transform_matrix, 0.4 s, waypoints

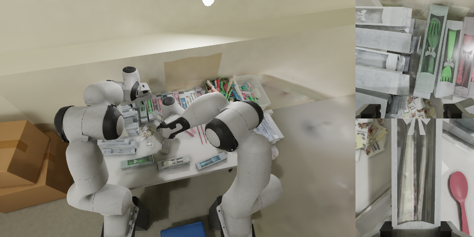R 448 32 95, -1 -1 -100, 65 -76 0, 38. L 588 250 179, -3 5 -100, 36 -93 -6, 62. Camera -164 -18 1148, 55 1 -84, -1 -100 -2
right matrix: 0.762 0.648 -0.014 0.448 0.648 -0.762 -0.011 0.032 -0.018 0.000 -1.000 0.095; gripper: 0.038
left matrix: 0.934 0.357 -0.030 0.588 0.358 -0.932 0.049 0.250 -0.011 -0.057 -0.998 0.179; gripper: 0.062

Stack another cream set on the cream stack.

right matrix: 0.284 0.959 0.001 0.341 0.959 -0.284 -0.003 -0.032 -0.003 0.002 -1.000 0.104; gripper: 0.000
left matrix: 0.986 0.163 -0.020 0.640 0.164 -0.981 0.103 0.236 -0.003 -0.105 -0.994 0.112
